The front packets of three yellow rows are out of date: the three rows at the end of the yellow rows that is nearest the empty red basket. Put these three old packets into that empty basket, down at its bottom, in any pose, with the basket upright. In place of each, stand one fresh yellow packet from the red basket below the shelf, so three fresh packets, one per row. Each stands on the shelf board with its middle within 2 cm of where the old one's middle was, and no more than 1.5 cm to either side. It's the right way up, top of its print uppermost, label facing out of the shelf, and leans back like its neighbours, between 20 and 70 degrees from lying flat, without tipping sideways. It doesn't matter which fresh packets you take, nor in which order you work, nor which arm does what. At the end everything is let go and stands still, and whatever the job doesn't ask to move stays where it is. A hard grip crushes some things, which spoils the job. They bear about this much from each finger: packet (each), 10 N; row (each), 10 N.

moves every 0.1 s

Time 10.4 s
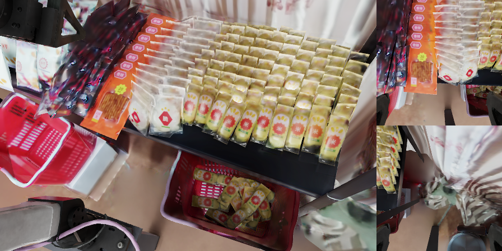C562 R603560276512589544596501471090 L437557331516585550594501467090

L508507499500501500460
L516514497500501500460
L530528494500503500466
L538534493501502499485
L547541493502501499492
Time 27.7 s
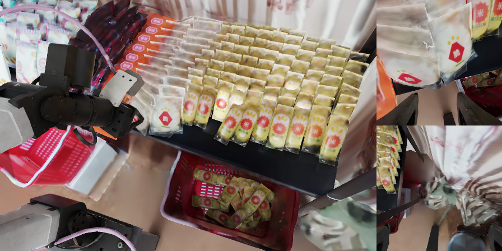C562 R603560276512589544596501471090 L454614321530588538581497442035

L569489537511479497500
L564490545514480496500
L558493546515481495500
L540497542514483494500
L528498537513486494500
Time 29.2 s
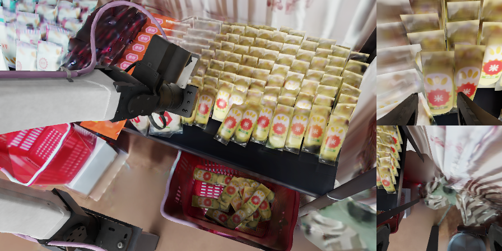C562 R603560276512589544596501471090 L481618335524581553591500458035

L501497501
L499500499
L499503498
L499503498
L499503497
L499503498
L498503498
L499503498
L499503497
L499503497
L499503498
L499502498
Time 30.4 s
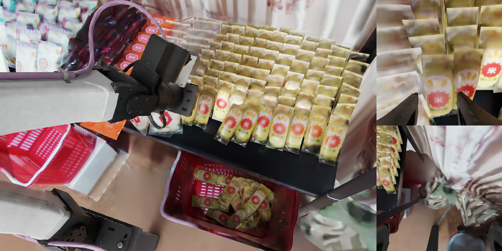C562 R603560276512589544596501471090 L481617336525581554591500458035

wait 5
L501502502500499501500
L502504504
L501505504
L502507506500498501500
L502509508500497501500
L502509508500497501500
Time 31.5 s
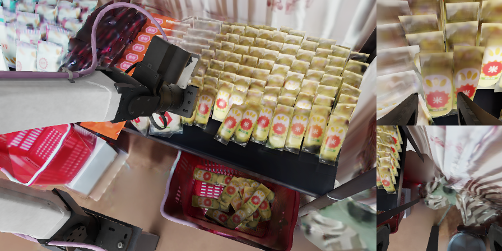C562 R603560276512589544596501471090 L482619335524582552591500458035

L503508509500497500500
L504507511501497500500
L504506511501497500500
L504506511
L505504513502497499500
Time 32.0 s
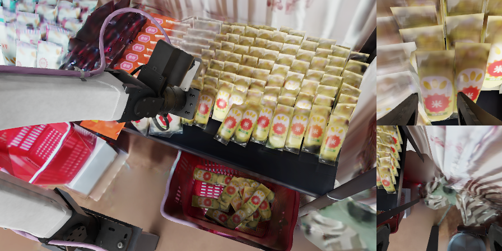C562 R603560276512589544596501471090 L482623336524582552591501458035

L505503513502498499500
L505504513502498499500
L505504514502498499500
L505504514502497499500
L505505515502497499500
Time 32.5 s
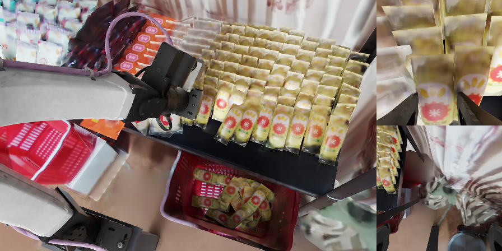C562 R603560276512589544596501471090 L483625337524582552591501458035

L504502514502497499500
L503500513502498499500
L502499511502497499500
L502499511
L501499510501498499493
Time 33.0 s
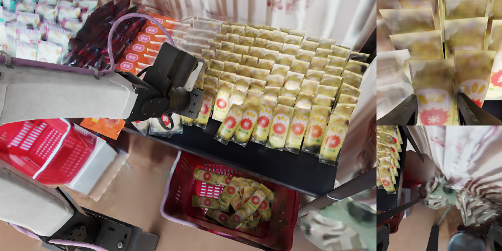C562 R603560276512589544596501471090 L484625338524582552591500458034

L501499510501498500493
L501500508
L501500505
L500500503
L500500503
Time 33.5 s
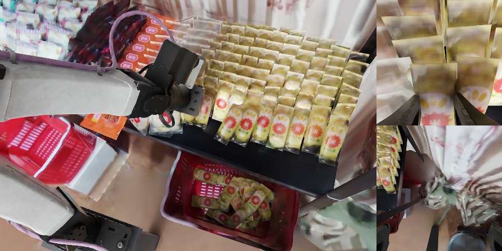C562 R603560276512589544596501471090 L484625340524582553591500458029

L500500500500500500500
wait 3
L500500500500500500505
L500500500500500500505
hold
hold
L499500498
L499500498
L499500498499500500494
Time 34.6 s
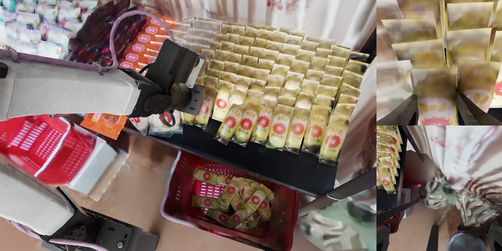C562 R603560276512589544596501471090 L484625340524581553591500459033

L499500498499500500494
L499500498
L499500498
L499500498
L499500498
L499500498
L499500498
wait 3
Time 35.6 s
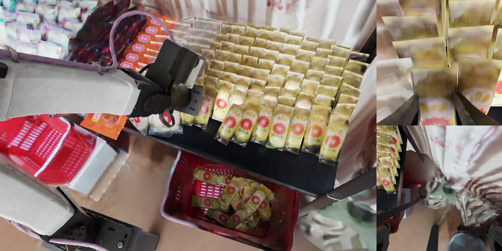C562 R603560276512589544596501471090 L484626340523582552591501459030

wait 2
L501499501
L502499501
L502499501
L502499501
L502499501
L501499501
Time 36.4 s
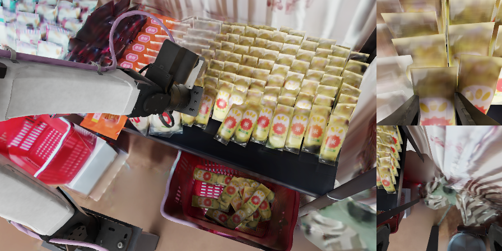C562 R603560276512589544596501471090 L484626340523582552591500459030

L501499501
hold
hold
hold
hold
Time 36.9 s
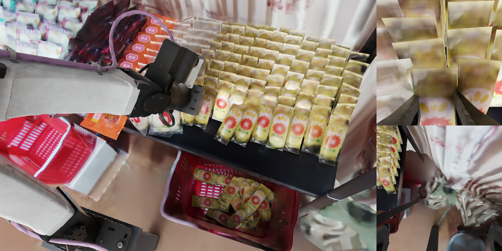C562 R603560276512589544596501471090 L484625340524582553591500459030

hold
L499496498506500498500
L499491496513500495500
L503484502513500495500
L510477513511500497500
L516473522508500498500
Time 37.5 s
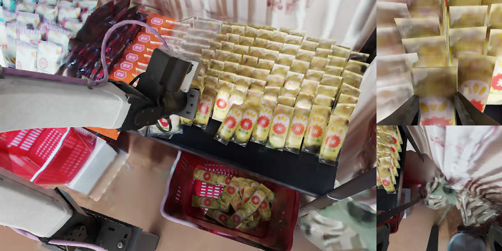C562 R603560276512589544596501471090 L484622340528575560591499459030

L517471524506500499500
L514468519504500501500
L508469512501500503500
L498469501499500504500
L490465494499500504500
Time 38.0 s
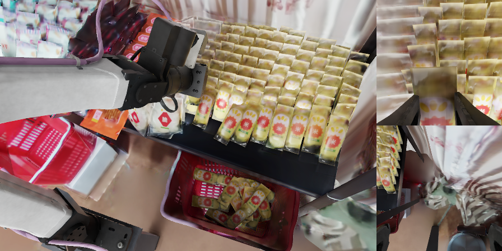C562 R603560276512589544596501471090 L488609345530572563591497459030

L470472486499500505500
L454481484498500506500
L433497480496501507500
L421511475493502509500
L418519472492504509500
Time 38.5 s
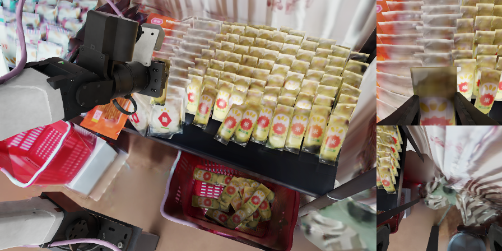C562 R603560276512589544596501471090 L468601341526571565593499464030

L422519472493506508500
L425520472493508507500
L428522471493510506500
L431523471493512505500
L434524470493513504500
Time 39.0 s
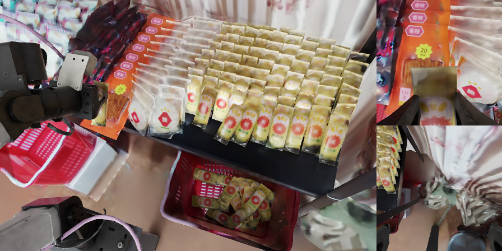C562 R603560276512589544596501471090 L430606333515576563596504472030

L439525471494515503500
L442525473495516502500
L445527477496517501500
L444523482498517501500
L443518491501516503500
